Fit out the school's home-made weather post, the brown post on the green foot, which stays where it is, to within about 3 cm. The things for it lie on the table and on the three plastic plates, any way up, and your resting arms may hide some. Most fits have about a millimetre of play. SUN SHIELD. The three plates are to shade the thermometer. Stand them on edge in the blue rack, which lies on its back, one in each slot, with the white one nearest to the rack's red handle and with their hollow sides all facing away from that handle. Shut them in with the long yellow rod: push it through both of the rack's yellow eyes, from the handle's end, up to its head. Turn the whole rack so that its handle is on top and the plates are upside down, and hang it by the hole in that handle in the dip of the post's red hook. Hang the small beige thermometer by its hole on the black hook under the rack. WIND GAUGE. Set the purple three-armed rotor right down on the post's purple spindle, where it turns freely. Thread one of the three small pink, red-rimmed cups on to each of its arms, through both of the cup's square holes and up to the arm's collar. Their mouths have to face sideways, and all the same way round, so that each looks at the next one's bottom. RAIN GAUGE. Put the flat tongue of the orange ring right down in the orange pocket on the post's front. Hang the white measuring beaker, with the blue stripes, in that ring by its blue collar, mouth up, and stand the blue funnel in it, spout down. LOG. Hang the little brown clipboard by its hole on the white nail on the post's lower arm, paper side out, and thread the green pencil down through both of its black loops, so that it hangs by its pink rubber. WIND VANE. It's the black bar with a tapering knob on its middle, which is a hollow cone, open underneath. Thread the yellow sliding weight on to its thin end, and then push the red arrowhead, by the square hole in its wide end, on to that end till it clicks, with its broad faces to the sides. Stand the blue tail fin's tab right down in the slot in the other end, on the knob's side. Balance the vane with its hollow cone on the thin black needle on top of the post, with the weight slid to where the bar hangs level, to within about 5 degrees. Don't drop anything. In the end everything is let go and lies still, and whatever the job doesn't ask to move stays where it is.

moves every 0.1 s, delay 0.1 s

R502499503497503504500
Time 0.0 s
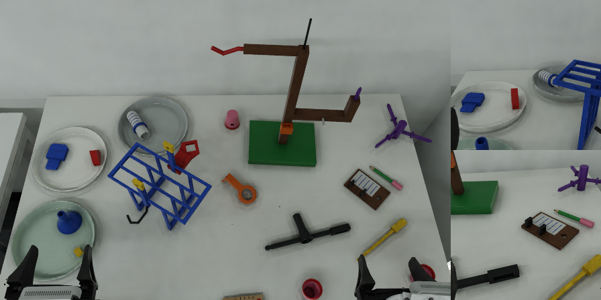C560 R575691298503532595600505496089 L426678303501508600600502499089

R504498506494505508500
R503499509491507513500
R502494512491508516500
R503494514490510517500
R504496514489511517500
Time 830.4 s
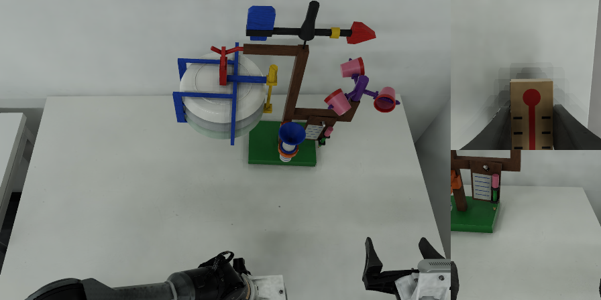C560 R575675302503534594600498498087 L513721285526597502503501400023

L494476534513508503490
L492482541517510505490
L491490545519513507490
L490496547519514509490
L490496547519514510490
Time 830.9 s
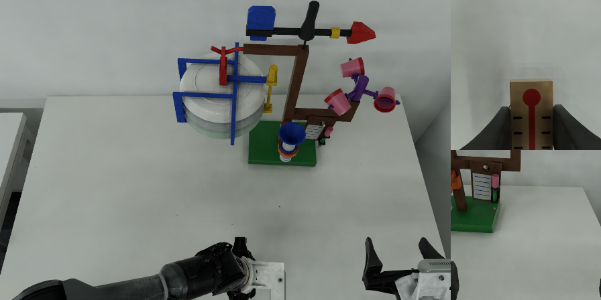C560 R575675302503534594600498498087 L511714297523596515490518402023

L491496546518514511490
L491495545518514511490
L492495545518515511490
L491495544518515512490
L492494543518515513490
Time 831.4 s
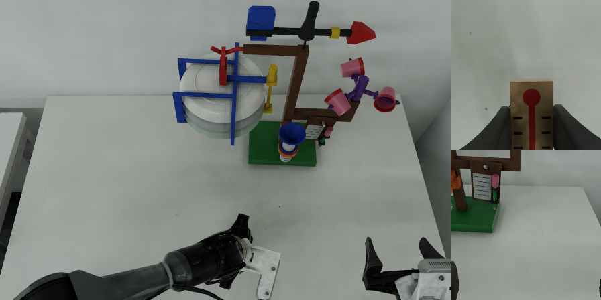C560 R575675302503534594600498498087 L507713312515593532467535412023

L493493543518515513490
L493492542517515514490
L493492541517515514490
L493492541517515515490
L493491540517515516490
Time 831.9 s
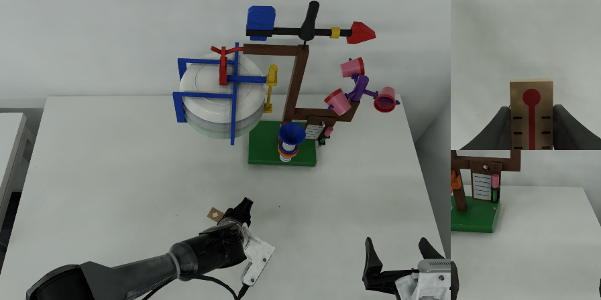C560 R575675302503534594600498498087 L505712325508588548444544429023

L493490540516515516490
L493490540516515516490
L492490540516514517490
L493489539516514517490
L493488539516515518490
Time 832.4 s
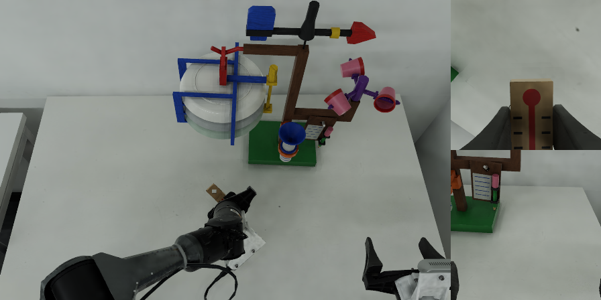C560 R575675302503534594600498498087 L502712337503580561424541450023

L493487538515515518490
L494486538515515519490
L495486538515515518490
L496485538515515518490
L495484538515515519490
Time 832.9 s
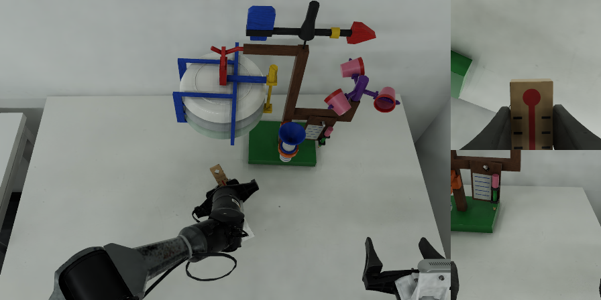C560 R575675302503534594600498498087 L501712348502571571408529473023

L494482539516514520490
L493481540516513520490
L492479541516513520490
L492477541516512517490
L492475539515510514490
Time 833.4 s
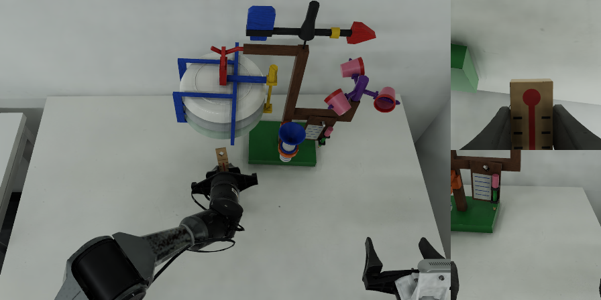C560 R575675302503534594600498498087 L501711360503561579401510496023

L493476532513507511490
L494477528511504508490
L494478526510502505490
L493478525509501504490
L492478522509501504490
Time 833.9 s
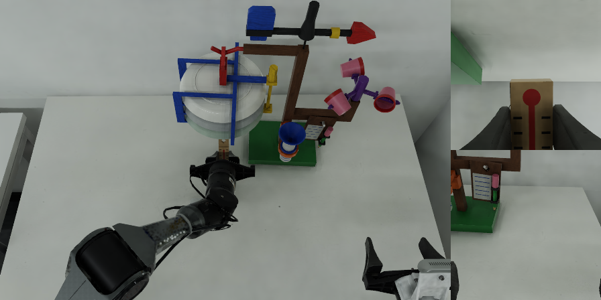C560 R575675302503534594600498498087 L501711368507557582400503507023

L493480520508500504490
L495482518507500504490
L496484517507500504490
L496485516507499503490
L494484515507498503490
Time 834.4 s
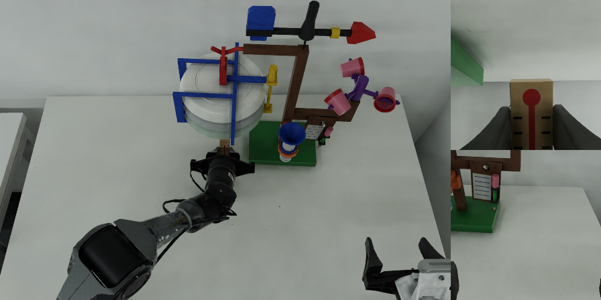C560 R575675302503534594600498498087 L502712371509557582400501510023

L493481514507498503490
L493478513508498502490
L493478513508498502490
L492478513508498502490
L492478512508498502490
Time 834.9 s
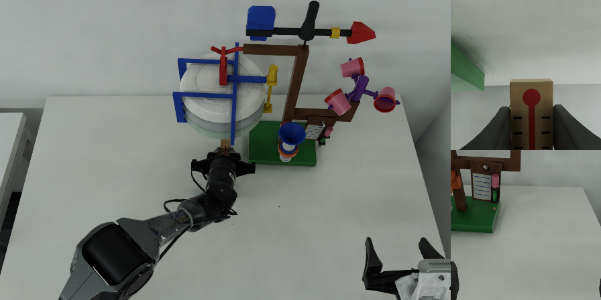C560 R575675302503534594600498498087 L502713371509557582401501510023

L492480511507498502490
L494484507505498501490
L497488504503498500490
L499493502
L499497500
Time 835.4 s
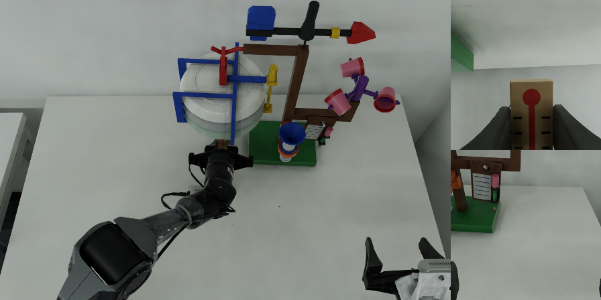C560 R575675302503534594600498498087 L500708374507552585400499509023

L500500499
hold
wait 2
L499501502502499500490
L497500505504498500490
L497500506504498500490
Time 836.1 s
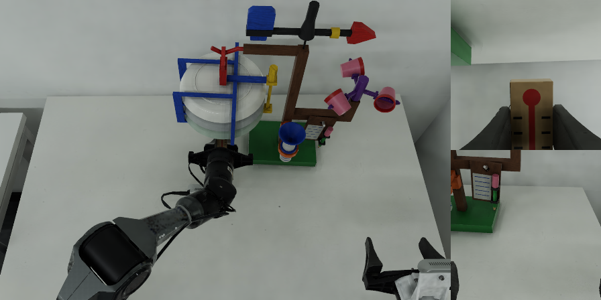C560 R575675302503534594600498498087 L500707375506550586400499507023

L498504506505499501490
L500506507505500501490
L501507505503500501490
L502507502501501501490
L501505501
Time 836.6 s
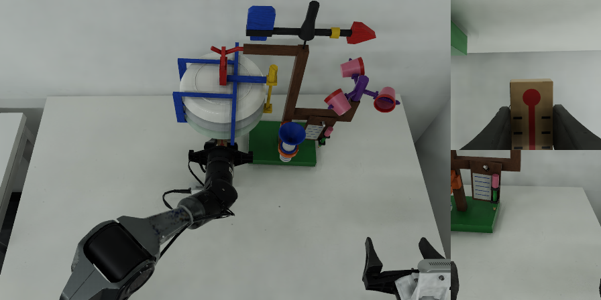C560 R575675302503534594600498498087 L500707377506545589400500507023

L500504501
L500504501
L500504501
L500505501
L500504501
hold
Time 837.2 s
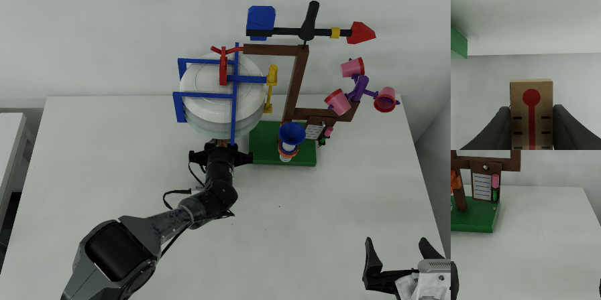C560 R575675302503534594600498498087 L500708377506546589400500507023

hold
L500498501
L500498501
L500498501
L500498501
L501498501
L501498501
L500498501
L500498501
L501498501
L501498501
L501498501
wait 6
L502501502500501501490
L504504502499502500490
L504504502
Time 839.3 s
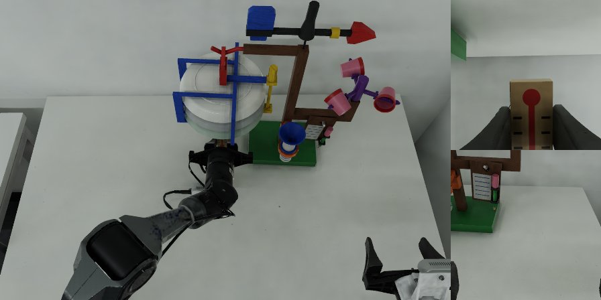C560 R575675302503534594600498498087 L500708377506546589400500506024

L503505502
L504504503
L504504504
L504504504
L504505505
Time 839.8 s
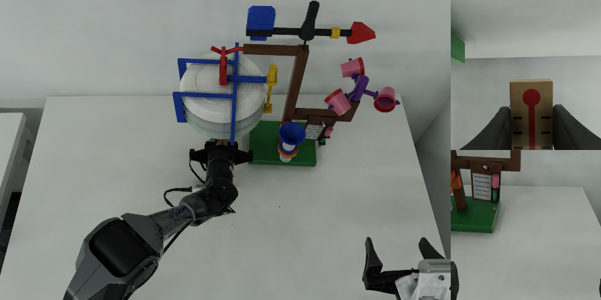C560 R575675302503534594600498498087 L500709379506546589400500507024

L504506506498501499490
L503505504
L502505504
L502505505499501498490
L502505504
